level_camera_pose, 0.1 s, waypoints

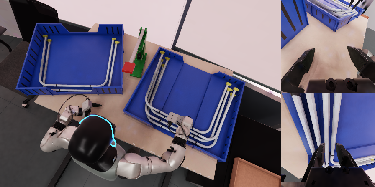R 277 907 206, 14 97 18, 45 -22 87, 28. L -201 921 283, 91 38 16, 26 -23 -94, 82. Camera 964, 4 92 40, 100 -4 0
R569727301514597518545478587028 L450730321591538516526477406082

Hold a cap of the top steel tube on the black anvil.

R569726302514597519545477586028
